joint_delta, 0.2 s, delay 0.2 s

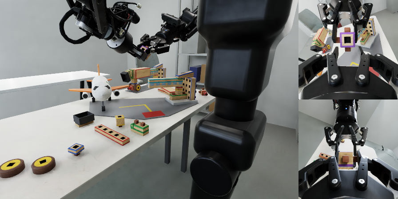R joints 96 -27 -28 90 -111 -30 14, 341 62 292, 7 94 -33, 92 7 39, 43. L joints -77 56 15 -98 122 24 -22, 342 86 268, 23 -90 -38, -92 -6 -39, 48. Camera -131 587 296, 62 -73 -29, -77 -64 0

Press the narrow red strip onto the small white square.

R500500500500500500500457 L501469497503501478526499
